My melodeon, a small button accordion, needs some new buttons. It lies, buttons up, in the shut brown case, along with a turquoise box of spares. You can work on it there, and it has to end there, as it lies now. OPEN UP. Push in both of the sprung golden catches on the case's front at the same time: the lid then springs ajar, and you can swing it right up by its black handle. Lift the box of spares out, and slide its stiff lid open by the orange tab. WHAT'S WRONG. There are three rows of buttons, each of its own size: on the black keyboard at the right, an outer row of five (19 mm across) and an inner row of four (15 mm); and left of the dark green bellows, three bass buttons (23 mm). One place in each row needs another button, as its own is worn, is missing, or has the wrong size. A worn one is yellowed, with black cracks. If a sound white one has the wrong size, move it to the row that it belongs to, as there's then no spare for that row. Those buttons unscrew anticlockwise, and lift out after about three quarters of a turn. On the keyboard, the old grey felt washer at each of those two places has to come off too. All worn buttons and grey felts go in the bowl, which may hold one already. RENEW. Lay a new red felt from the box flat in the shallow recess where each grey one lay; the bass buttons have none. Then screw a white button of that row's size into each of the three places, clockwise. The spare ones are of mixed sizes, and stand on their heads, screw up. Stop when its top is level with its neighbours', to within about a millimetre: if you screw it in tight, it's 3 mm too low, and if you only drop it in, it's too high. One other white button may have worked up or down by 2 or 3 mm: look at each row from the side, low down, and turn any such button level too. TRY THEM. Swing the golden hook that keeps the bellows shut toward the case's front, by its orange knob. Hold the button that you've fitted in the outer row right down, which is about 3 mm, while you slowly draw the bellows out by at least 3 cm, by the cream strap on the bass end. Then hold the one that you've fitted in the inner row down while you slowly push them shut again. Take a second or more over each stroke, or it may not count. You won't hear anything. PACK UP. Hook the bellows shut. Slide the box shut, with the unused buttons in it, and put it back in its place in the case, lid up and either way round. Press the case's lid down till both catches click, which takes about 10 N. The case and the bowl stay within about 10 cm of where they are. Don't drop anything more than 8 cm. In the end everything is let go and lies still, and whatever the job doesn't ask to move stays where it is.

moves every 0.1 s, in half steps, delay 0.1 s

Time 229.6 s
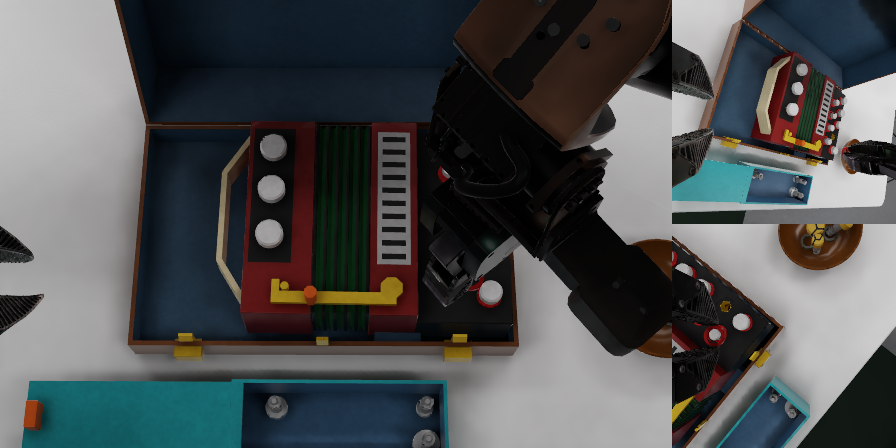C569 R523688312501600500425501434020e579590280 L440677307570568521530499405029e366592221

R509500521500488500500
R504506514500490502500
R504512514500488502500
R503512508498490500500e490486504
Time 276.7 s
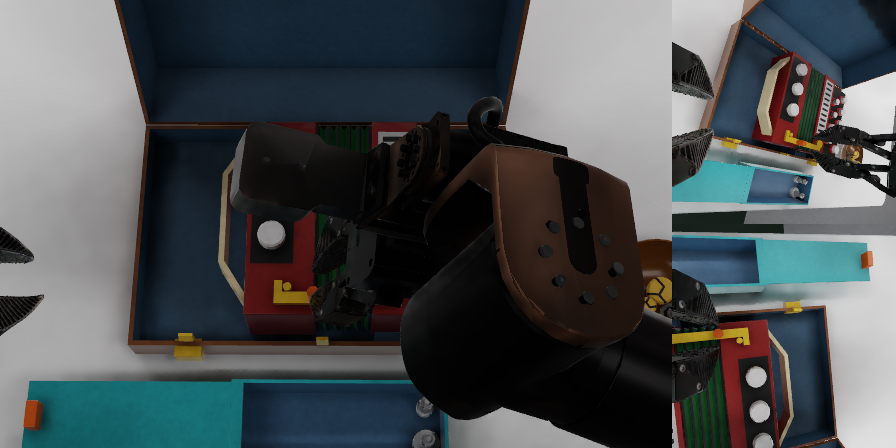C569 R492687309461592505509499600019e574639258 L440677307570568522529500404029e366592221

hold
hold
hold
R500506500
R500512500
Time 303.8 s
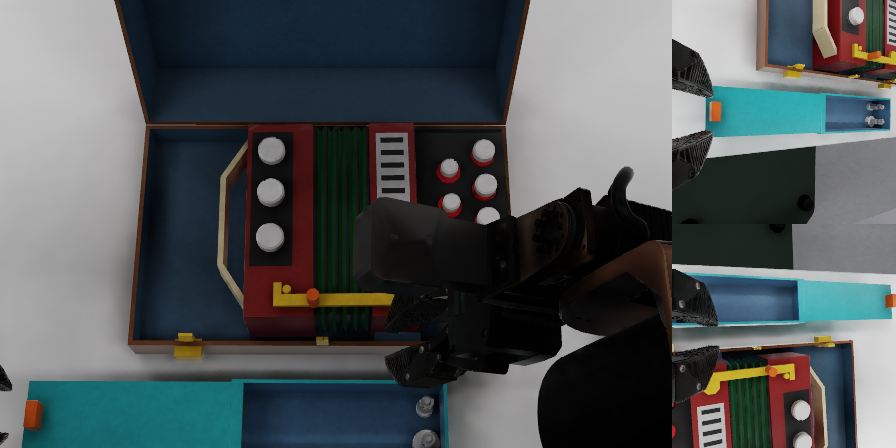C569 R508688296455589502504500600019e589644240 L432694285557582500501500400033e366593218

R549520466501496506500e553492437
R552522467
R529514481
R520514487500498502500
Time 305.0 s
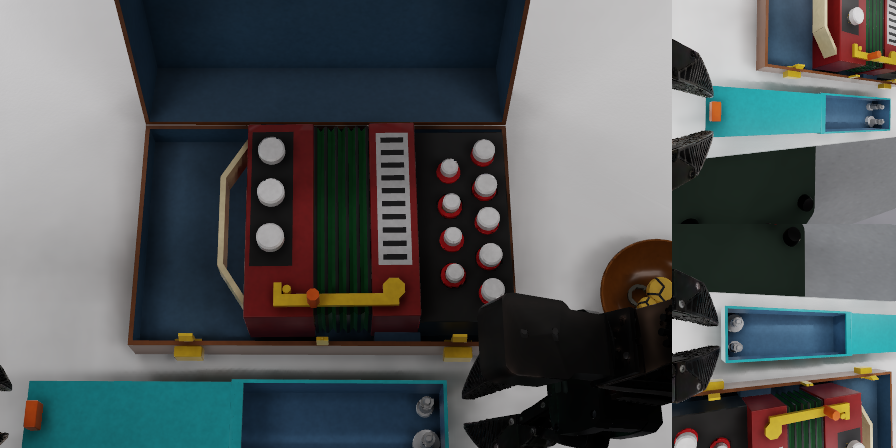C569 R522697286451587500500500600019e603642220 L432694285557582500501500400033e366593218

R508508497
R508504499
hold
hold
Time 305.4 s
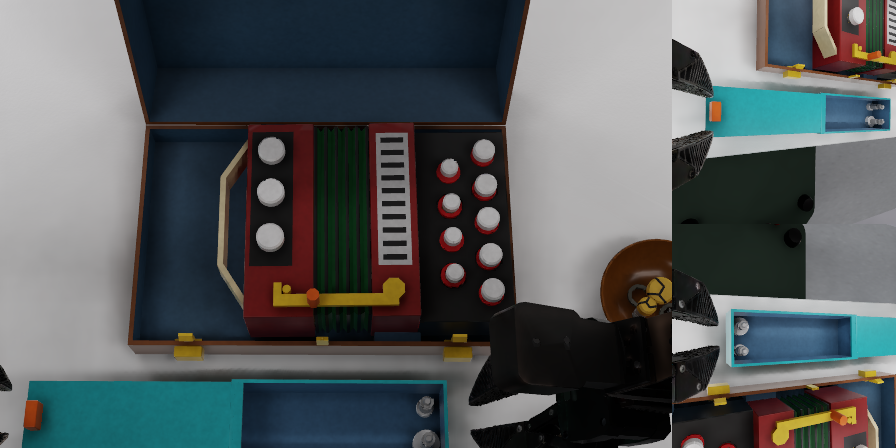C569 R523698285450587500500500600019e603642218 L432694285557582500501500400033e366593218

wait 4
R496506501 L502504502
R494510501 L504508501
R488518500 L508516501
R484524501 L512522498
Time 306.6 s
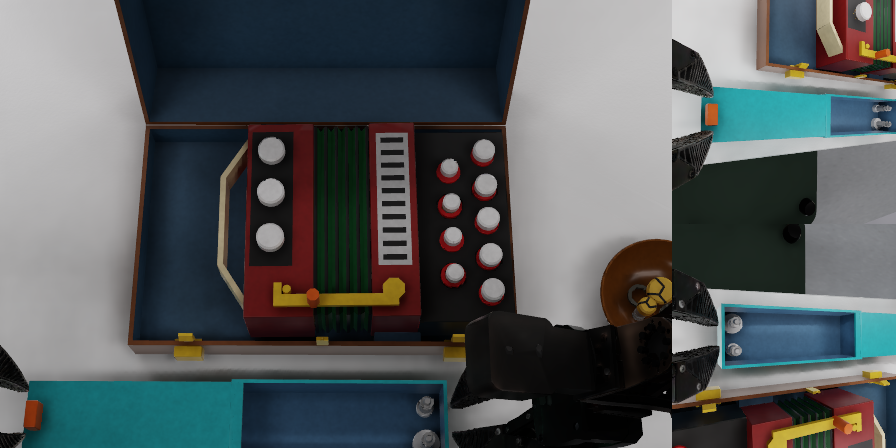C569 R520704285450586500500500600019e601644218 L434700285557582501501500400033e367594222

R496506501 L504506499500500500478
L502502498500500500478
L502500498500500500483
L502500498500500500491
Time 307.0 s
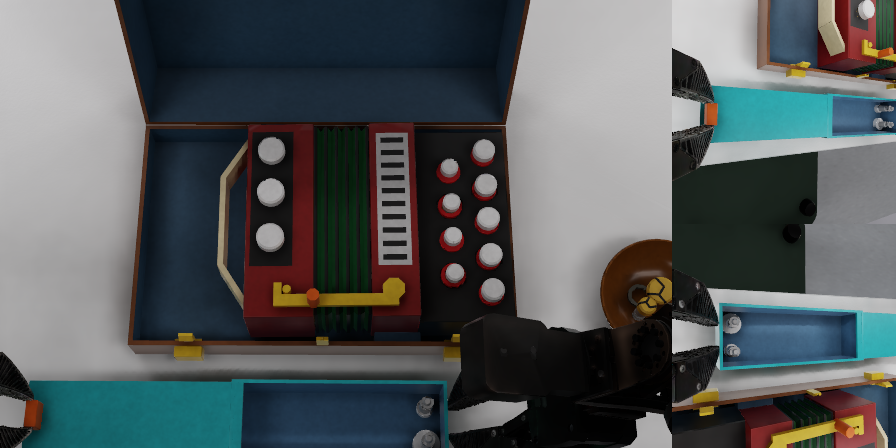C569 R519705285450587500500500600019e600644218 L434700285557582501501500400022e367594223

L502500498500500500491
L502500498500500500491
L512500498
L522500500
L547500501
L563500500
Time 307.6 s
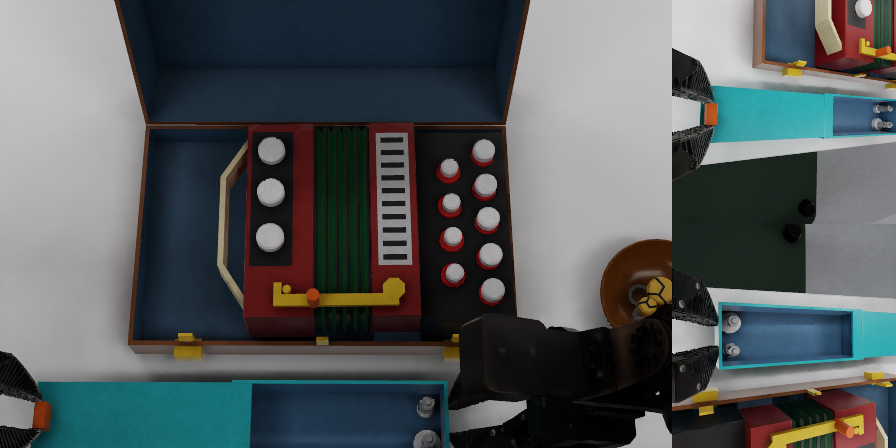C569 R519705285450587500500500600019e600644218 L437701285557582501501500400022e367594224

L575498498
L577498498
L548498498
L546498499
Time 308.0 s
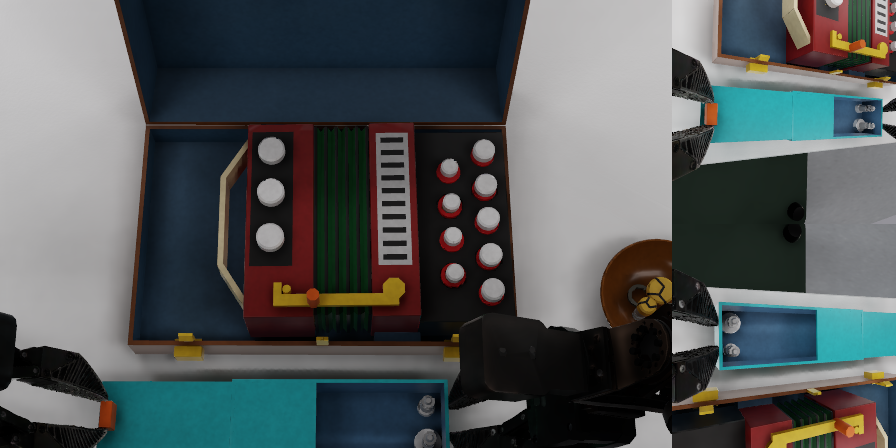C569 R519705285450587500500500600019e600644218 L451701285557582501501501400022e369595233

L563498500
L548498498
L548498498
L559498499
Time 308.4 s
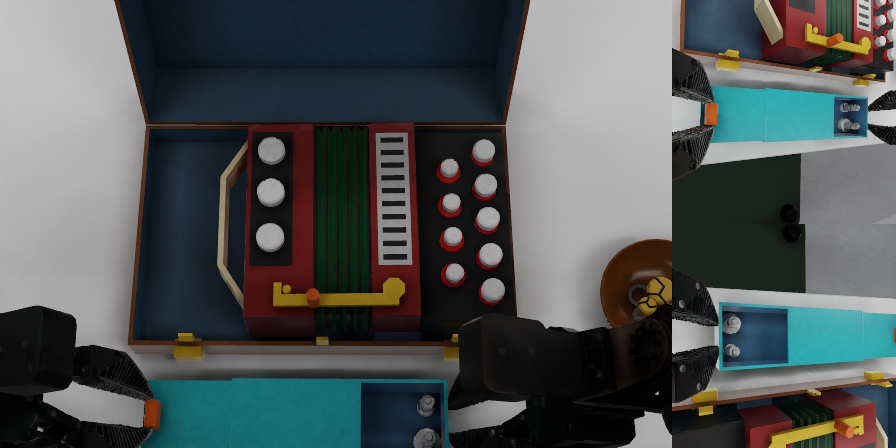C569 R519705285450587500500500600019e600644218 L460701285557582501502500400022e371596239

L548498498e515516528
L538498498e511516518
L540500498
L538500498
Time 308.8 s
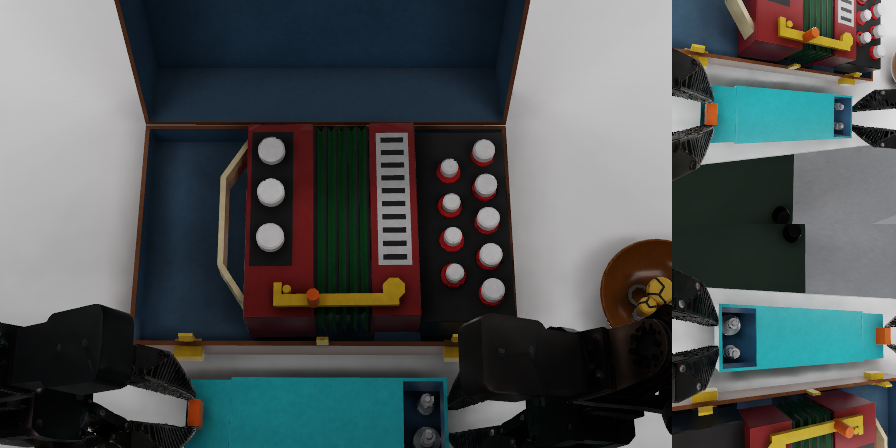C569 R519705285450587500500500600019e600644218 L468700286557582501502500400022e374597244

L530500497
L524500498
L520500499
L518500497
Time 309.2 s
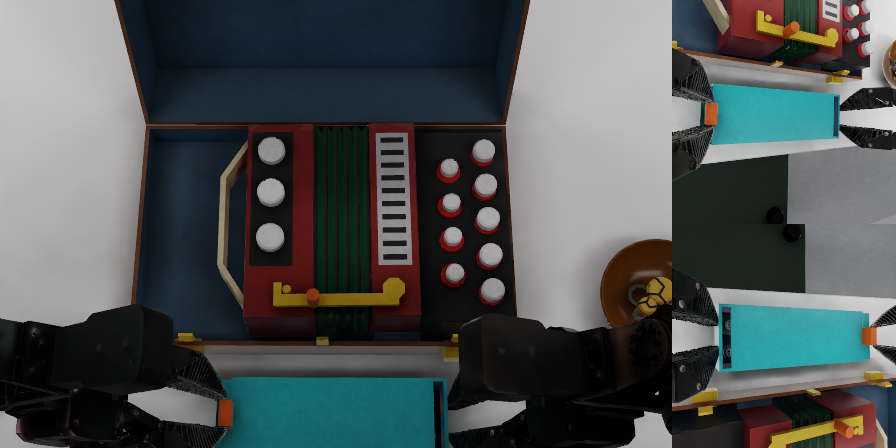C569 R519705285450587500500500600019e600644218 L473700286557582501501500400022e376598248

L518500497
L514500498
L512500498
L514500498
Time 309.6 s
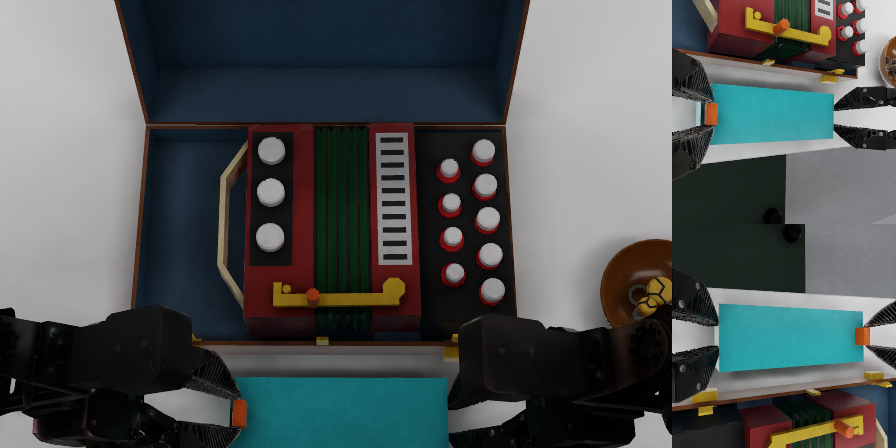C569 R519705285450587500500500600019e600644218 L476700286557582501501500400022e377599250

L512500498
L508500497
R496498499 L508500497
R496498499 L508500497
R495498497 L508500497
R495498497 L508500497
R495498497 L508500497
R495498497 L508500497
R500488498 L506500497498500498540
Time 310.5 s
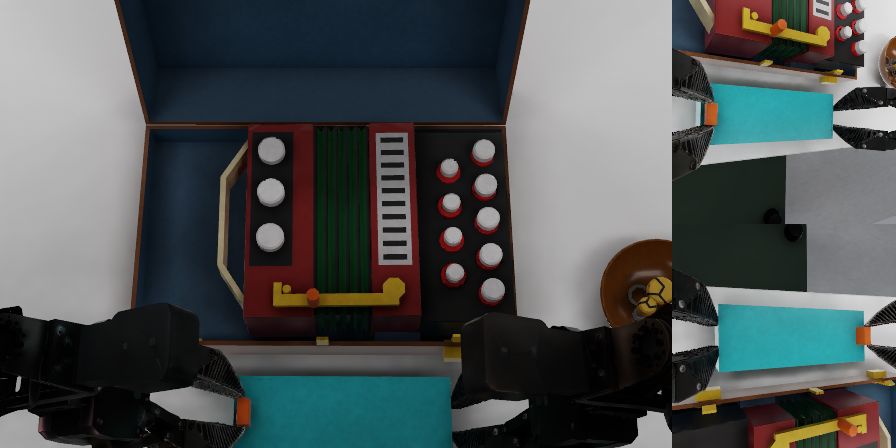C569 R520705286450587500501500600019e601644218 L477700286557582501501501400022e378599251

R506480497 L505500495498500498540
R514478502 L504506499500500500540
R517480503 L502510502500500500526
R520464509503508504510 L502514502500500500514
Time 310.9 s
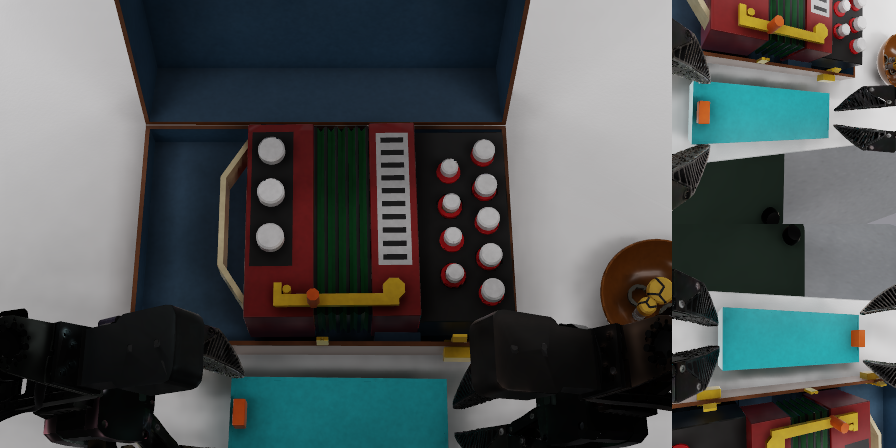C569 R521702285450586500500500600019e602643218 L478701285557582501501500400062e378599251

R523448517503514508510 L500516502500500500507
R533444529504516512508 L502514500
R540446536504516514500 L500514502
R544452537504518512500 L500512502
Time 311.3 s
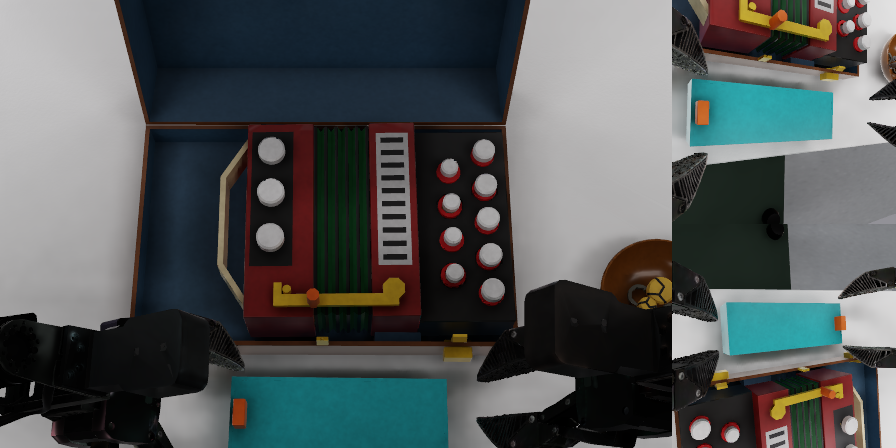C569 R526690289443582506510499600028e604642214 L479704285557582500501500400072e379601253

R545458539504518512500 L500510502
R547460543504516514500 L500510502
R551466542502516514500 L500510502
R539478530501512508500 L498506500
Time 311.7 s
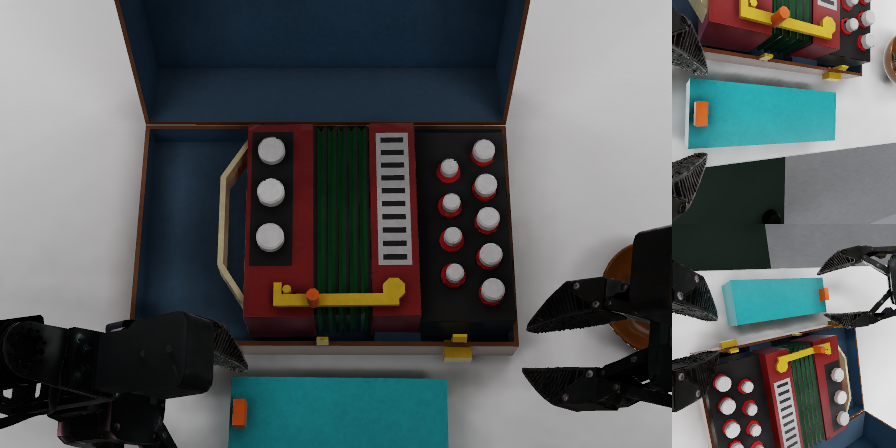C569 R533683296437576514519498598029e605641211 L479706286557582501501500400072e380601253

R532486525501510506500 L500502500500500500477
R528488524501508508500 L500502502500500500477
R530490524501508508500 L500500502500500500482
R525494518499506506500 L498500500500500500486
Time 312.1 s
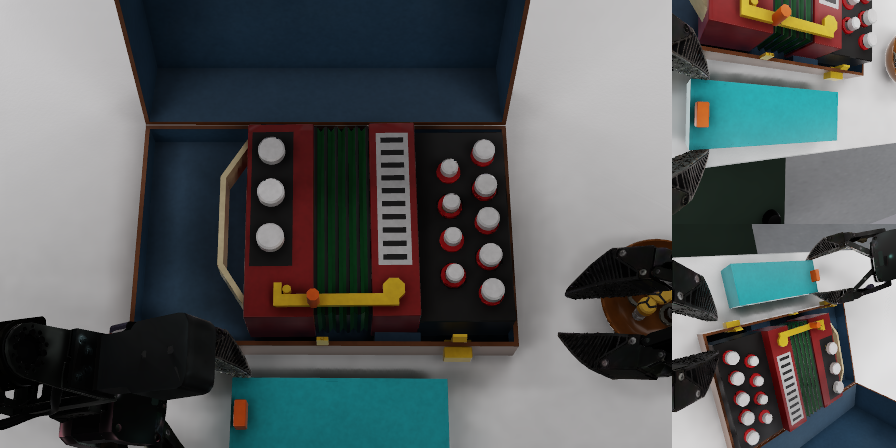C569 R539679301433572518525498597029e604641209 L479706286557582500501500400064e380602253

R521496515499506504500 L498500500500500500486
R517494516501506504500 L498500500500500500486
R514494514
R514496512500504502500
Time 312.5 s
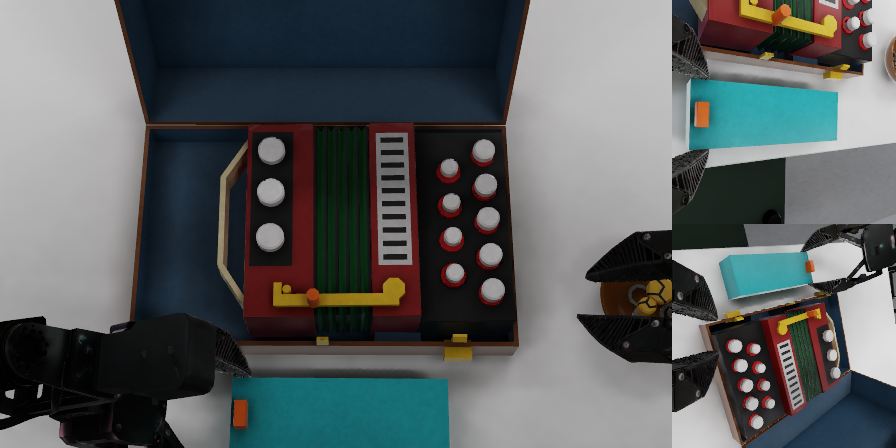C569 R542678304431570521528499596029e604642209 L479706285557582500501500400064e380602253

R514496512500504502500
R514496512501504504500
R511496506
R507500503
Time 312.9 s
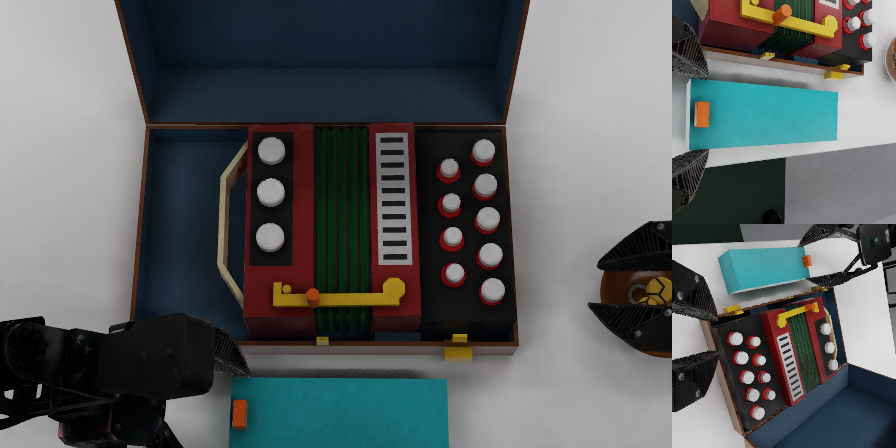C569 R544677306430568522530500595029e604642209 L479706285557582500501500400064e380602253

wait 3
L500496500
L500490500
L500478502
L504466501
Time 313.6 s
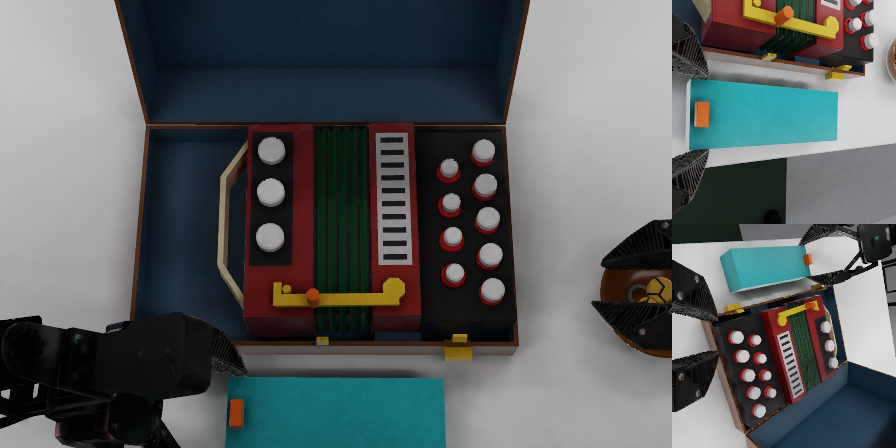C569 R544677306430568522530500595029e604642209 L478705285557582500501500400064e380601253

L503448506
L503434506
L502424512502498500490
L502422512502496500490
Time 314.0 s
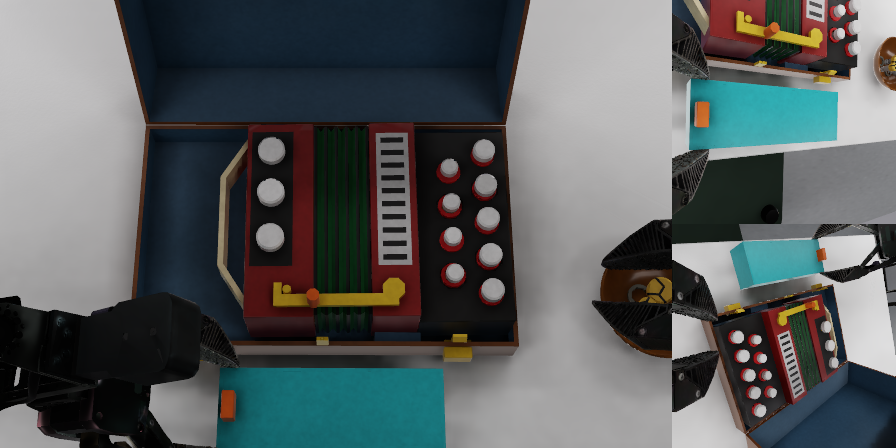C569 R545677306430568522530500595029e604642209 L477696286557582500502499400064e377597250

L500424514504490497490
L498428514502486498490
L496438515502480500490
L499444516504474499490
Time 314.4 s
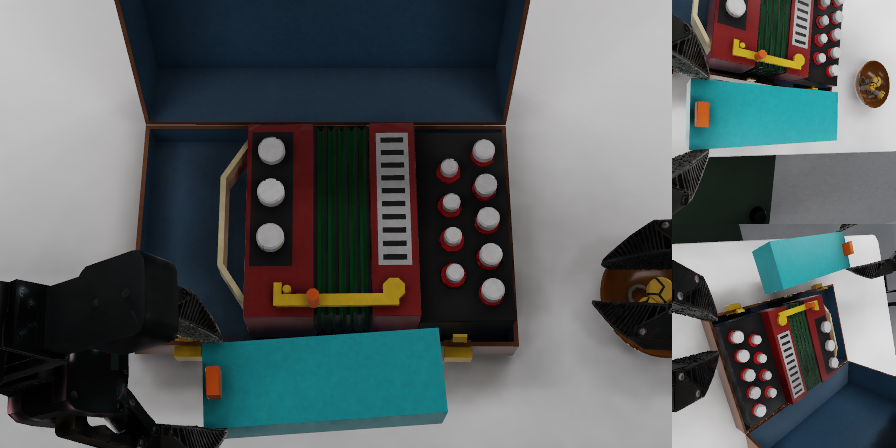C569 R545677306430568522530500595029e604642209 L476682288556582505511499401064e375592246

L496452513502472500490e491496479
L496456513502470500490
L496460515502470498490
L494462513502470498490
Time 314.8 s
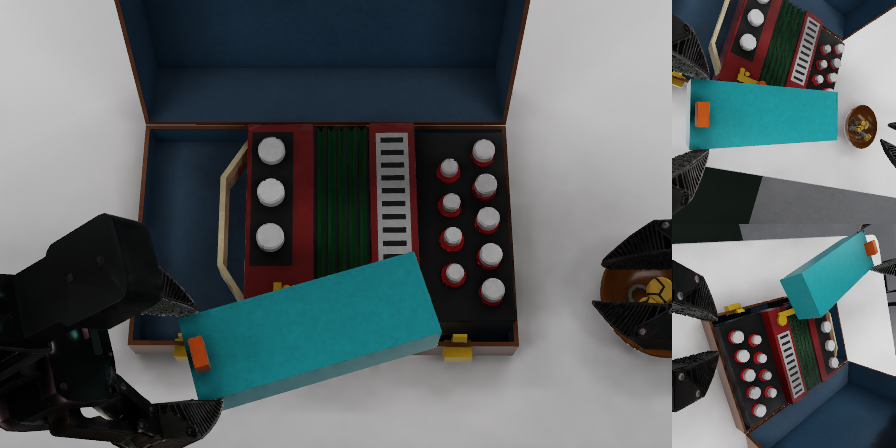C569 R545677306430568522530500595029e604642209 L475674291554582518533499406064e373591243

L491462518502470500490
L491462518502470500490
L489464522502470500490
L490468524502470500490
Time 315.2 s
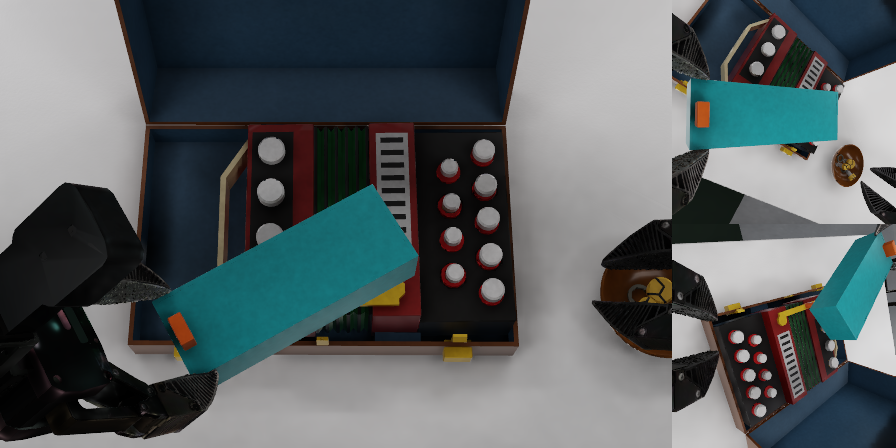C569 R545677306430568522530500595029e604642209 L472667294548582530554499416064e372589241

L486474529502470500490
L484478529502468500490
L482488529502468500490
L482496529500470500490
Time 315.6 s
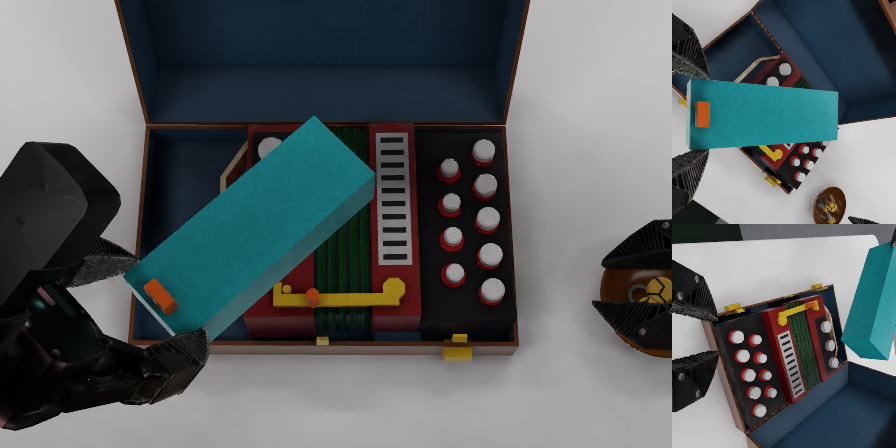C569 R545677306430568522530500595029e604642209 L469663300540582541572500430064e372589241

L481510523498468498490
L485516523500468498490
L488528514498470500490
L494532511498470500490
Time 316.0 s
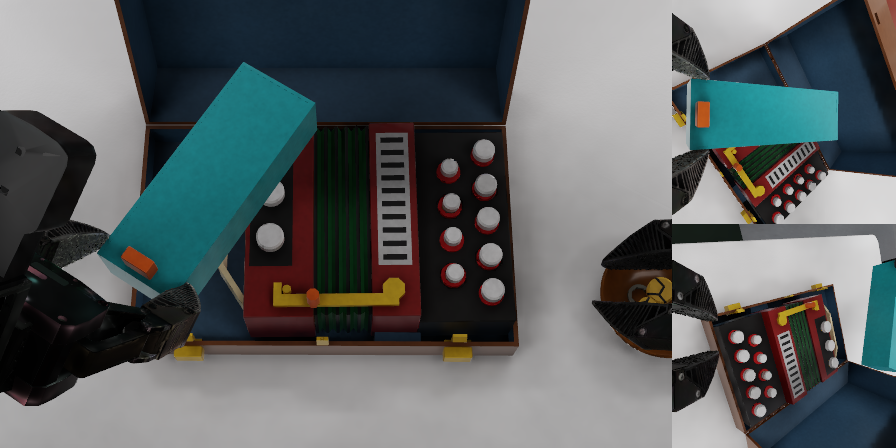C569 R545677306430568522530500595029e604642209 L464665306527582551588501452064e372591242

L495536507498470498490
L496538503498470498490e510536515
L498540500498470500490e515540520
L502540500498470498490
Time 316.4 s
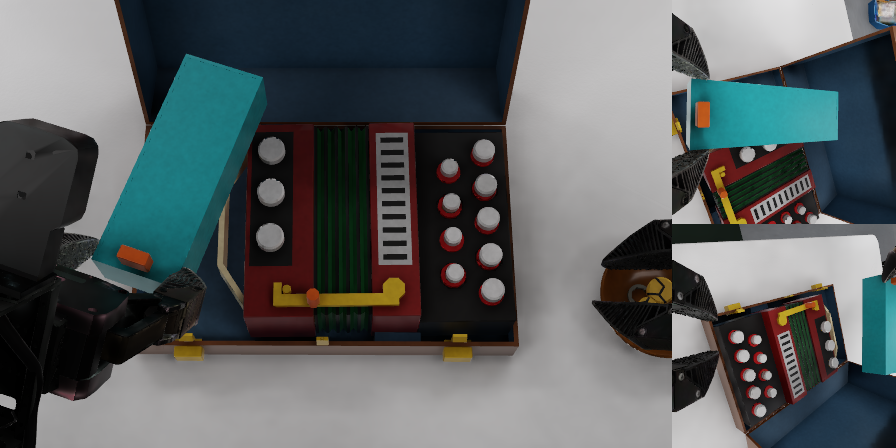C569 R545677306430568522530500595029e604642209 L462671309516582555596500471064e374595245

L502542500500472498490
L502542498498476500490
L503534493498484500490
L502526498500488500490
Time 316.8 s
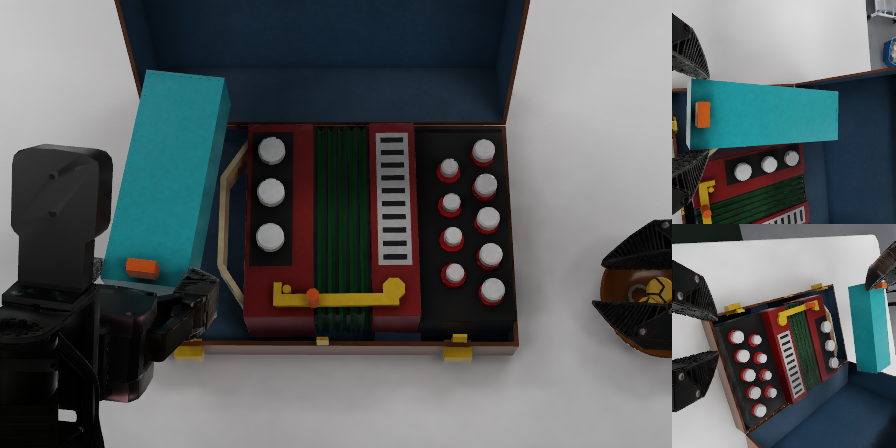C569 R545677306430568522530500595029e604642209 L461679309505582557600500491064e378602249

L502522498498490500490
L504518497498492500490
L504514499500492500490
L502516500500494500490
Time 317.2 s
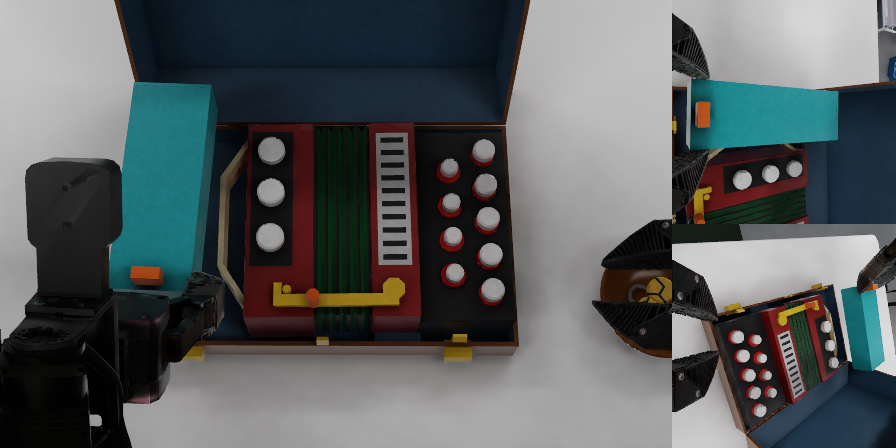C569 R545677306430568522530500595029e604642209 L461683309501582557600500498064e380606251

L504516499500496498490
L502514500500496500490
L504508499
L504502499
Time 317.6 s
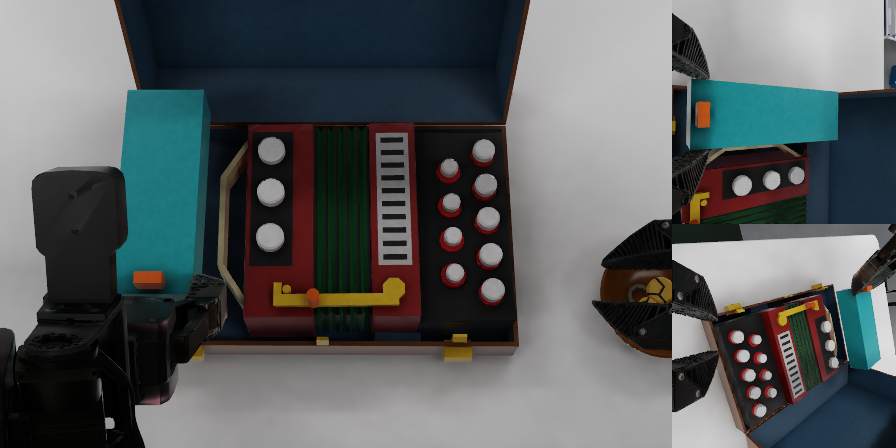C569 R545677306430568522530500595029e604642209 L461686309499582557600500501064e381607252

hold
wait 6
L502504500
L504508497500498498490
L504524497
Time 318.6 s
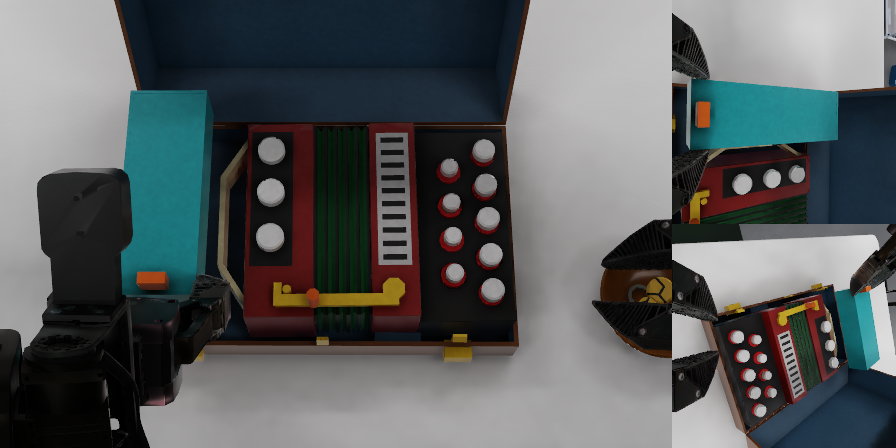C569 R545677306430568522530500595029e604642209 L461686309499582557600500501064e382608252

L504536497
L501550496
L499554496
L497540494
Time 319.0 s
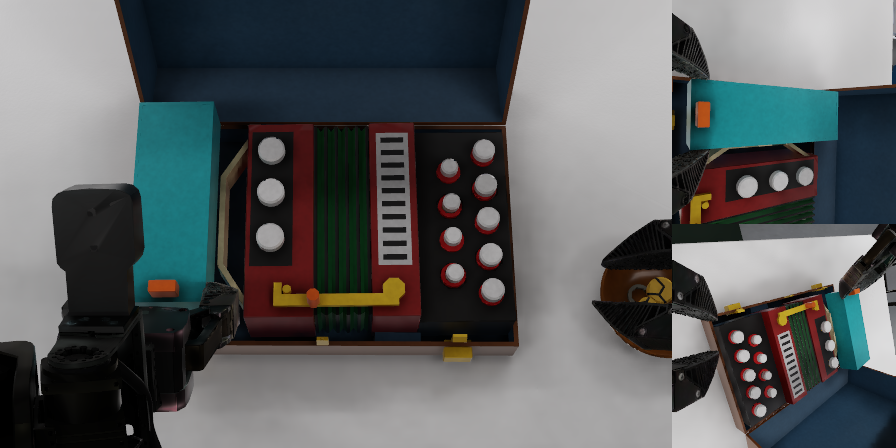C569 R545677306430568522530500595029e604642209 L462694309500582557600499502064e383612253

L497532496
L500530500
L497532496
L497526496
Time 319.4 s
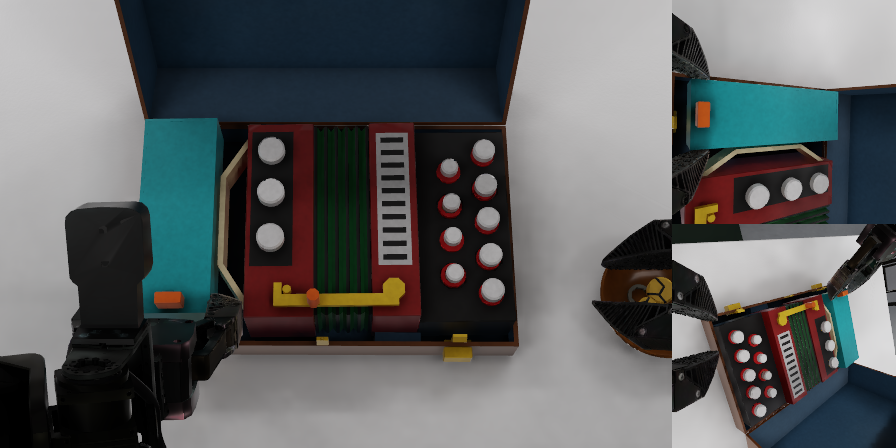C569 R545677306430568522530500595029e604642209 L462699309499582557600499502064e385614253

L500520498
L500518498
L500518498
L498518498
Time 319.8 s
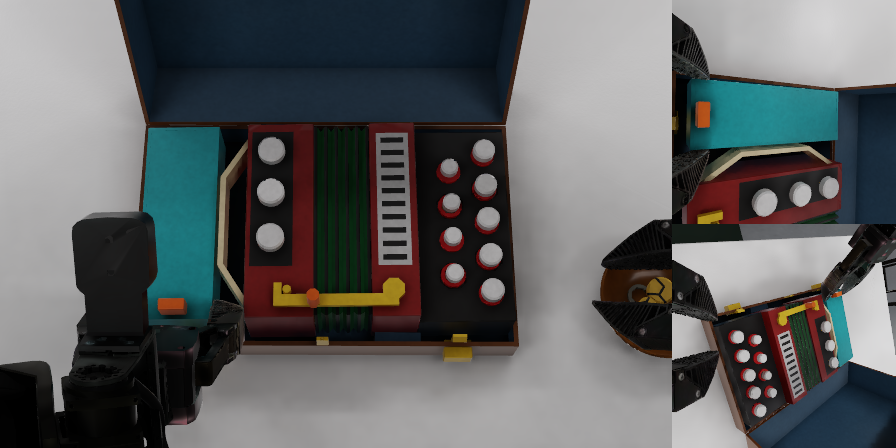C569 R545677306430568522530500595029e604642209 L462703309499582557600499502064e385616253

L500512498
L500510500
L500510498
L497510496
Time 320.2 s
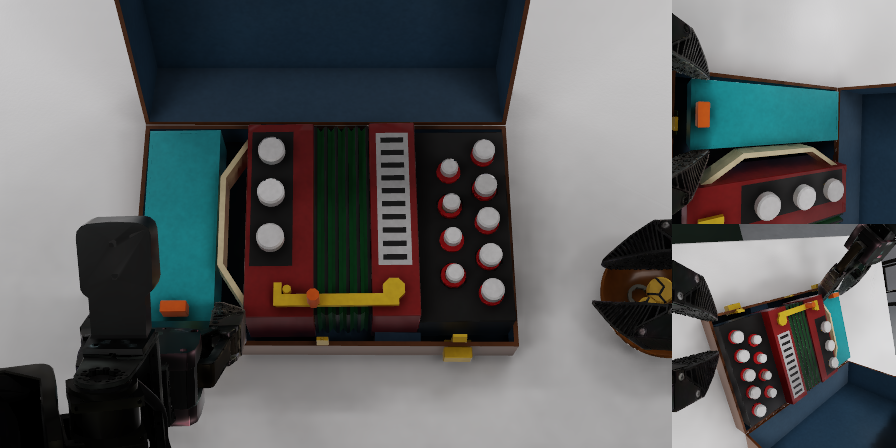C569 R545677306430568522530500595029e604642209 L462704309499582557600499502064e386616253

L497508496
L497508496
L497508496
L497508494
L497508494
L497508496
L497508496
L497508494498498502514
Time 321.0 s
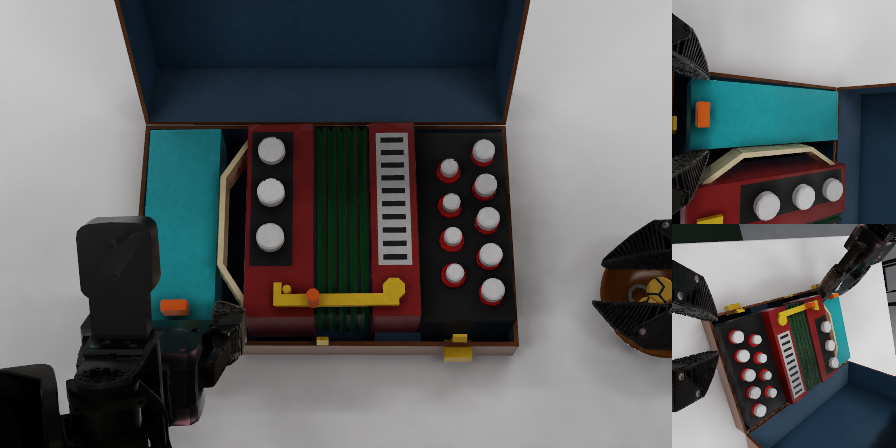C569 R545677306430568522530500595029e604642209 L462705310499582558600499502064e386617253

L497508494498498502507
L497508494498500500505
hold
hold
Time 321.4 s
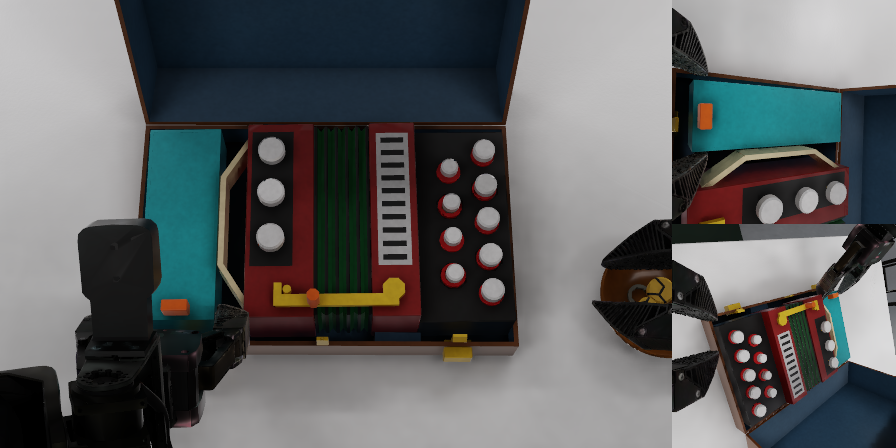C569 R545677306430568522530500595029e604642209 L462706309499582557600500503071e386617253

hold
R490480514501498496509 L500488500
R482458527503496493509 L500474500
R470446541507492493507 L501462504
